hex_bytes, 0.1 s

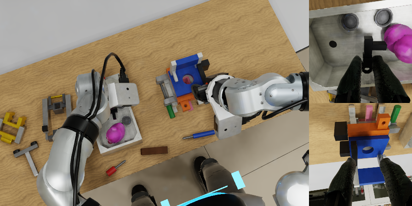R 101 755 238, -25 89 39, -94 -12 -33, 32. L -122 874 212, -3 100 -1, 19 0 -98, 12. Camera 951, 0 97 26, 100 0 0

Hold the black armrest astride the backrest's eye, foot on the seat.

85186C7BE74785D82391A8588147A984787E8A8FFF
